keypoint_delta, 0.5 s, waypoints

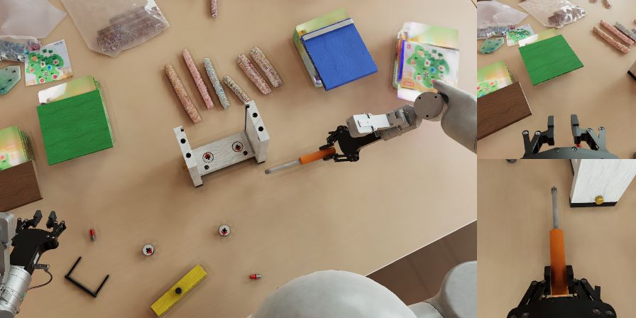R 216 1085 338, -78 60 -21, -31 -7 95, 20. L -386 931 151, 5 56 83, 100 0 -7, 22. Camera 1126, 0 96 28, 100 0 0

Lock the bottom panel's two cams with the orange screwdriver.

R500520500495501518508504481 L500500500504500500496500500
